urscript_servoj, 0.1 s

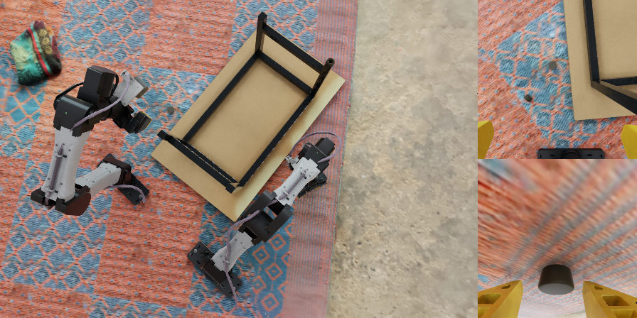R joints 1 133 105 -71 20 -68, 411 -270 20, -14 -35 -93, 94 -34 -1, 46. L joints 21 63 89 -91 11 20, 195 262 296, 46 -2 -89, -2 -100 2, 94. Camera 147 -187 1366, 13 12 -98, 69 -73 0
servoj([0.0172, 2.3205, 1.8368, -1.2445, 0.3563, -1.1799]) # right
rq_move(130) # right
servoj([0.3688, 1.1017, 1.5483, -1.5801, 0.1963, 0.3446]) # left
rq_move(0) # left

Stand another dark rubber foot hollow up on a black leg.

servoj([0.0273, 2.3273, 1.8372, -1.2322, 0.3586, -1.1604]) # right
rq_move(131) # right
